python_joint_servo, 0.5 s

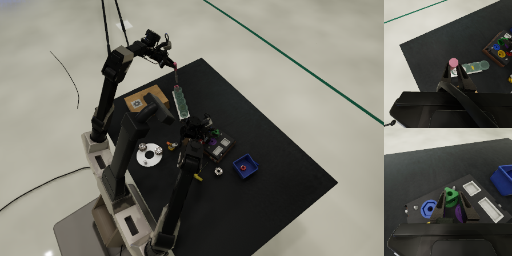R joints 48 127 -86 -52 -66 -2, 489 -39 70, 88 -24 -41, -27 -96 -1, 31. L joints 27 93 -100 24 -54 25, 494 373 246, 69 -42 -59, -51 -86 2, 18. Camera 47 -473 1038, 30 46 -84, 83 -56 -1
right.servo_j([0.829, 2.213, -1.493, -0.907, -1.146, -0.039])
right.gripper.move(0.031)
left.servo_j([0.471, 1.632, -1.749, 0.420, -0.942, 0.439])
left.gripper.move(0.018)

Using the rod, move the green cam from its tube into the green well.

right.servo_j([0.826, 2.222, -1.491, -0.916, -1.139, -0.039])
right.gripper.move(0.024)
left.servo_j([0.472, 1.642, -1.649, 0.309, -0.929, 0.431])
left.gripper.move(0.000)
